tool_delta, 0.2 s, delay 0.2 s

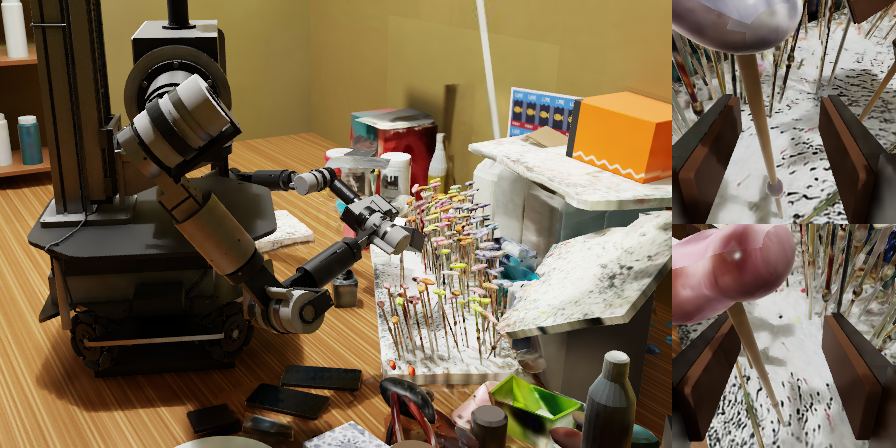R 176 745 1875, 38 53 76, 89 0 -45, 34. L 174 765 1943, 68 45 -58, -64 0 -77, 33. Camera 930, 0 34 94, 100 0 0

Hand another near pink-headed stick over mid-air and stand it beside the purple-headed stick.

R500500496500500500499 L501501497500500500501
